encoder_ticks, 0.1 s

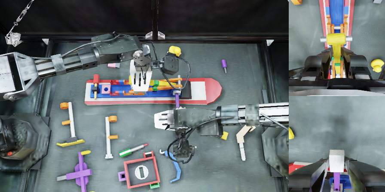R joints -6 15 16 -15 61 -90, 89 -84 50, 24 -6 -97, -4 100 -7, 24. L joints 25 23 -9 -2 71 25, 199 40 109, 0 -7 -100, 100 1 0, 16. Camera -127 -7 849, 35 5 -94, 3 -100 -4
1985,2223,2225,1873,2740,1029,24,2336,2313,1947,2028,2861,2328,16

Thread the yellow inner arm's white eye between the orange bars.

1961,2223,2224,1864,2733,1015,18,2337,2315,1948,2027,2862,2329,11
